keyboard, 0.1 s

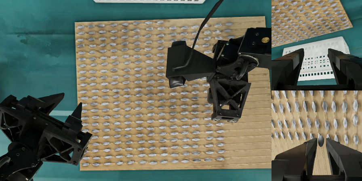R 150 619 24, -4 96 -29, 10 29 95, 7. L -144 527 0, 24 84 49, -90 1 43, 29. Camera 686, -3 100 5, 100 3 0

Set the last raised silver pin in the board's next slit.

R> d9 f4 s4 i2 q2 x4 L> a2 w1 x1
